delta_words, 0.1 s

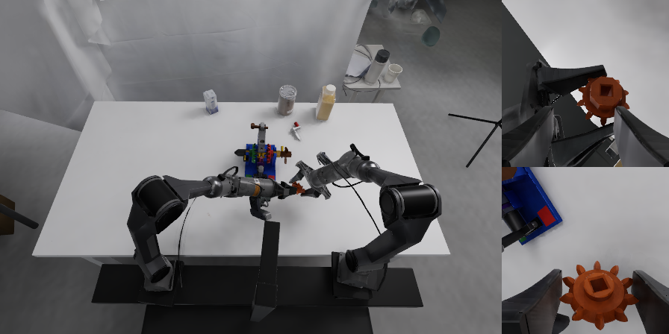R 184 852 443, -55 83 9, 67 51 -54, 56. L 136 812 409, 85 49 19, -51 69 51, 44. Camera 927, 1 85 52, 100 -2 0

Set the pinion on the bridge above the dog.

R close 40 L left 4 down 16 away 5 tipaway 1 cw 1 tipleft 3 close 1
